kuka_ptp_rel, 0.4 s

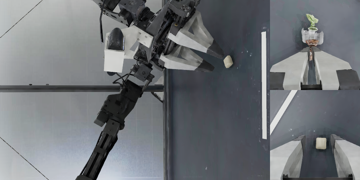R joints -28 19 33 -110 -34 64, 82 -45 37, -32 56 -77, 87 50 0, 33. L joints 34 57 -32 107 -34 -118, 284 -166 31, -10 -85 -51, -87 -17 46, 3. Camera -300 1 232, 99 1 -17, -17 1 -99

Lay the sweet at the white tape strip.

R: PTP_REL {A1 -0.28, A2 1.63, A3 -0.10, A4 2.00, A5 0.32, A6 -2.74}
R: GRIP(34.0)
L: PTP_REL {A1 0.04, A2 0.57, A3 -0.15, A4 -0.59, A5 0.08, A6 0.75}
L: GRIP(0.7)
